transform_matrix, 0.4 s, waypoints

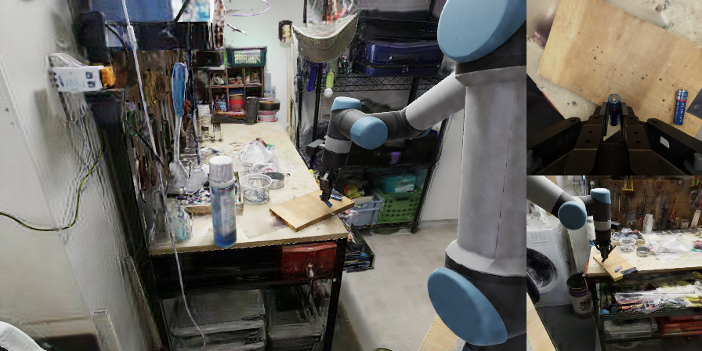R 525 -115 82, 7 10 -99, 22 -97 -8, 13. Camera 72 615 560, 64 -63 -44, -71 -71 -1
matrix: 0.972 0.224 0.074 0.525 0.217 -0.971 0.100 -0.115 0.094 -0.081 -0.992 0.082; gripper: 0.013

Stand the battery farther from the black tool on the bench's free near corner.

matrix: 0.797 0.356 0.488 0.491 0.264 -0.932 0.248 -0.086 0.543 -0.069 -0.837 0.083; gripper: 0.000
